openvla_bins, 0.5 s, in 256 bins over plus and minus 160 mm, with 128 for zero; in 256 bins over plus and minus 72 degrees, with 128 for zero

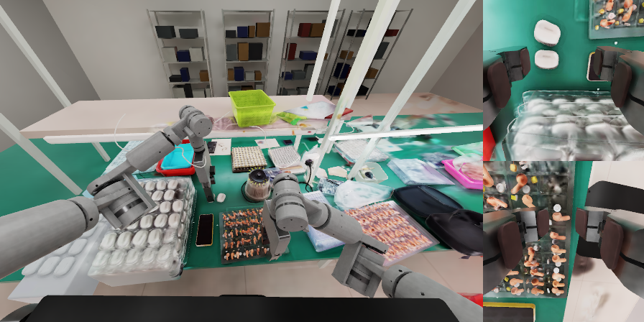R 118 398 710, 0 76 65, 14 64 -76, 46. L -161 162 856, 6 73 69, 6 68 -73, 102. Base. Camera 818, 0 -76 -65

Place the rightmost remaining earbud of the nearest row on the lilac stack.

128 135 136 129 136 135 115 128 128 128 128 128 128 254 128 128 128
